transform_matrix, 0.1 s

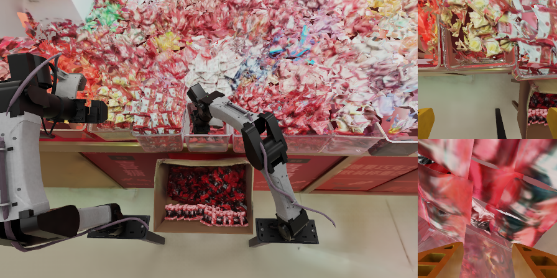R 399 38 51, 14 31 -94, -95 -22 -21, 39. L 276 343 328, 51 1 -86, -1 -100 -2, 94. Camera -92 -38 835, 49 2 -87, 2 -100 -1
right matrix: 0.273 -0.952 0.140 0.399 -0.925 -0.220 0.309 0.038 -0.263 -0.214 -0.941 0.051; gripper: 0.039
left matrix: 0.862 -0.007 0.506 0.276 -0.017 -1.000 0.015 0.343 0.506 -0.021 -0.862 0.328; gripper: 0.094

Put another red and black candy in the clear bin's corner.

right matrix: 0.336 -0.919 0.205 0.396 -0.921 -0.275 0.278 0.034 -0.199 -0.282 -0.939 0.115; gripper: 0.038
left matrix: 0.862 -0.007 0.507 0.276 -0.017 -1.000 0.015 0.343 0.507 -0.021 -0.862 0.328
